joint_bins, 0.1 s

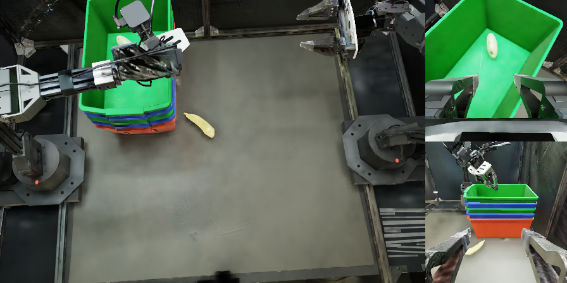R joints -80 -25 46 82 76 72, 213 -219 319, 1 98 -19, 100 -1 -1, 65. L joints 9 8 -7 41 102 -107, 200 146 279, 57 32 -75, 53 -85 4, 49. Camera -285 9 1061, 31 -1 -95, -6 -100 -1

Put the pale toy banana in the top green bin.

128 128 128 128 128 128 255 120 131 123 129 133 125 190
